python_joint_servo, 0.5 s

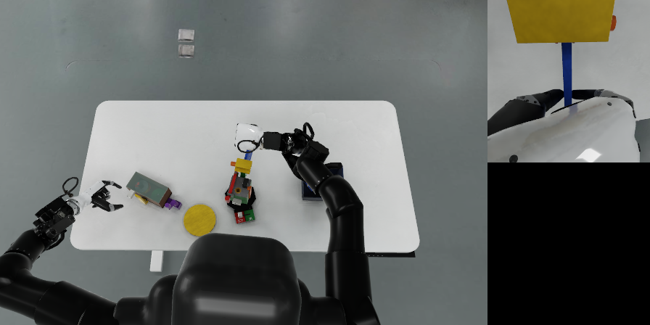R joints 83 -3 -21 33 -115 -11 29, 549 -52 131, 20 -4 -98, 28 96 1, 7, tips -20 121 198, -21 156 219, -32 110 174, -53 115 167, -72 125 156. L joints -43 59 0 -64 42 -9 -15, 382 382 102, 4 -83 -55, 92 25 -31, 71, tips 29 100 189, 29 202 196, 39 126 149, 60 131 142, 82 135 135. Camera 15 -40 1221, 40 1 -92, -2 -100 -2
right.servo_j([1.443, -0.058, -0.360, 0.583, -2.016, -0.200, 0.500])
right.gripper.move(0.007)
right.move_thumb(-0.020, 0.121, 0.198)
right.move_index(-0.021, 0.156, 0.219)
right.move_middle(-0.032, 0.110, 0.174)
right.move_ring(-0.053, 0.115, 0.167)
right.move_little(-0.072, 0.125, 0.156)
left.servo_j([-0.746, 1.038, -0.007, -1.119, 0.739, -0.155, -0.263])
left.gripper.move(0.071)
left.move_thumb(0.029, 0.100, 0.189)
left.move_index(0.029, 0.202, 0.196)
left.move_middle(0.039, 0.126, 0.149)
left.move_ring(0.060, 0.131, 0.142)
left.move_little(0.082, 0.135, 0.135)

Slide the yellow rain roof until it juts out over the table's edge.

right.gripper.move(0.000)
left.servo_j([-0.689, 0.947, -0.013, -1.005, 0.688, -0.165, -0.314])
left.gripper.move(0.076)
left.move_thumb(0.029, 0.101, 0.189)
